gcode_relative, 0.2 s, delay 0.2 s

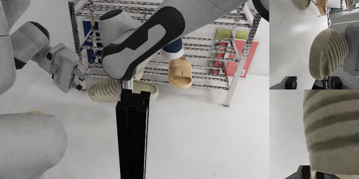R 382 118 177, 3 -17 -98, 99 15 0, 8. L 424 313 165, -32 -86 -40, -14 -37 92, 47. Camera -225 4 704, 76 12 -64, 16 -99 0

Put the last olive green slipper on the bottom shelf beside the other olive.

T1 G91 G1 X0.0 Y0.0 Z0.0 A0.0 B0.0 C0.0 S0.0
T2 G91 G1 X0.0 Y0.0 Z0.0 A0.0 B0.0 C0.0 S47.3
